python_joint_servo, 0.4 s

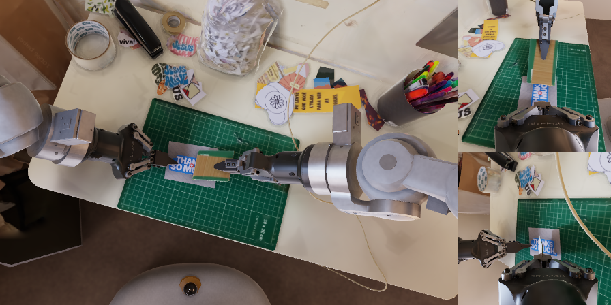R joints 25 41 -104 104 153 -16 1, 407 -49 65, 13 70 -70, -13 -69 -71, 2. L joints 0 -42 73 -86 -44 2 41, 420 30 23, -7 -73 -68, -100 9 0, 0. Camera 303 2 700, 20 -11 -97, -2 -99 11
right.servo_j([0.434, 0.724, -1.814, 1.816, 2.676, -0.278, 0.024])
right.gripper.move(0.002)
left.servo_j([0.008, -0.725, 1.279, -1.497, -0.759, 0.029, 0.723])
left.gripper.move(0.000)

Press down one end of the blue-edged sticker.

right.servo_j([0.352, 0.735, -1.758, 1.779, 2.643, -0.273, 0.029])
right.gripper.move(0.000)
left.servo_j([0.032, -0.746, 1.286, -1.461, -0.752, 0.005, 0.712])
